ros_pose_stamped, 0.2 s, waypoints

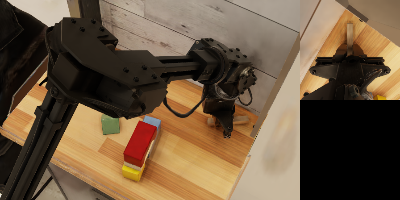R 365 -140 18, 2 -1 -100, -85 -53 -2, 9. Camera 17 -193 645, 44 24 -86, 48 -88 0
pose: {position: {x: 0.3654, y: -0.1404, z: 0.0177}, orientation: {x: -0.875, y: 0.484, z: -0.013, w: 0.002}}
gripper: {position: 0.0093}

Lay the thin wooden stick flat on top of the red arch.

pose: {position: {x: 0.3654, y: -0.1404, z: 0.0177}, orientation: {x: -0.877, y: 0.480, z: -0.009, w: 0.001}}
gripper: {position: 0.0017}
